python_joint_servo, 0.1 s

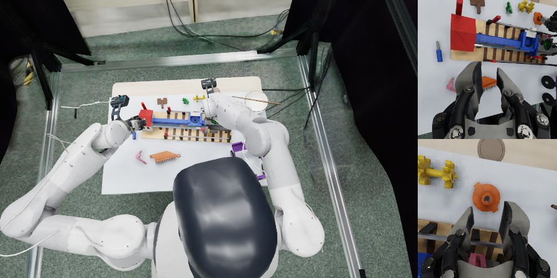R joints 7 -101 -68 -52 72 26 21, 617 -56 48, 51 -5 -86, 12 -98 13, 38. L joints 27 -13 -20 -118 -22 33 -37, 459 260 224, 55 -30 -78, 0 -93 36, 19. Camera 9 16 1235, 33 -2 -94, -5 -100 0
right.servo_j([0.126, -1.755, -1.193, -0.914, 1.262, 0.458, 0.361])
right.gripper.move(0.038)
left.servo_j([0.476, -0.228, -0.350, -2.056, -0.392, 0.570, -0.646])
left.gripper.move(0.019)

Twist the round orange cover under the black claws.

right.servo_j([0.110, -1.742, -1.167, -0.905, 1.220, 0.467, 0.368])
right.gripper.move(0.039)
